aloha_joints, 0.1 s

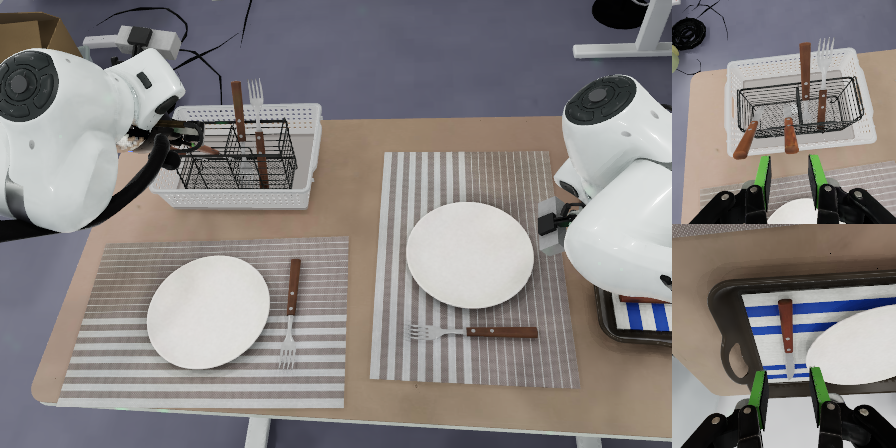R joints 31 -7 -8 -131 -26 113 -50, 450 -316 112, -1 -41 -91, 100 -3 0, 41. L joints -15 -16 9 -137 12 156 -6, 584 352 239, 56 -2 -83, -9 -100 -3, 40. Camera -3 -2 867, 56 14 -82, 8 -99 -12
[-0.258, -0.285, 0.156, -2.388, 0.205, 2.719, -0.109, 0.45, 0.548, -0.115, -0.135, -2.295, -0.448, 1.975, -0.879, 0.46]

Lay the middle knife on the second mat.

[-0.206, -0.300, 0.104, -2.437, 0.269, 2.780, -0.247, 0.45, 0.548, -0.115, -0.135, -2.295, -0.448, 1.975, -0.879, 0.45]
